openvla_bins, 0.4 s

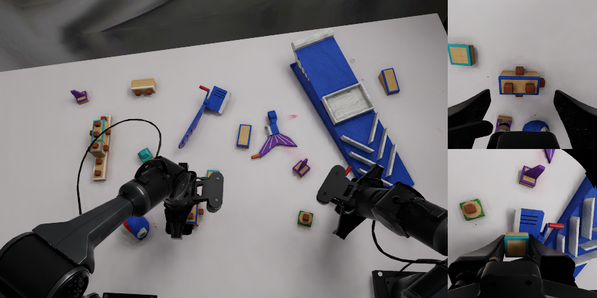R 264 110 777, -5 9 99, 53 -84 10, 31. L -86 138 813, 8 43 90, -5 90 -42, 90. Camera 843, -10 -41 -91

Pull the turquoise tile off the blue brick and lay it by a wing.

142 151 123 98 145 127 0 128 128 128 128 128 128 232
